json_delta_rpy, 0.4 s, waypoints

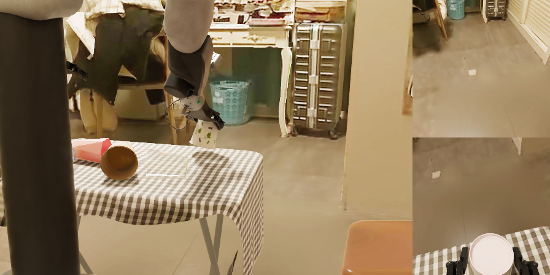R 535 -191 88, 78 -5 -62, -20 -97 -17, 59. L 578 230 193, 81 -11 -57, -15 -99 -2, 70. Camera -850 -538 456, 93 24 -28, 25 -97 0

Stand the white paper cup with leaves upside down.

{"right": {"position": {"x": 8.5, "y": 5.6, "z": -4.1}, "rotation": {"roll": -10.1, "pitch": -2.0, "yaw": 9.1}, "grip": 0.79}}
